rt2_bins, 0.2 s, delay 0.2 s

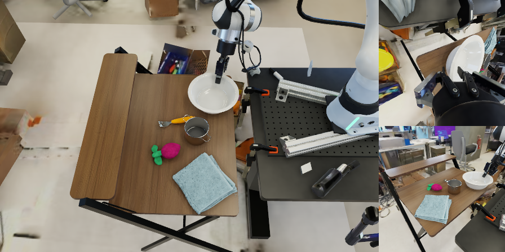R 470 -175 52, 15 54 -83, 22 80 56, 45. Camera 546 689 1057, 3 -53 -85, -100 -6 0

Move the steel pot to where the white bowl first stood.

0 126 119 142 128 129 128 127
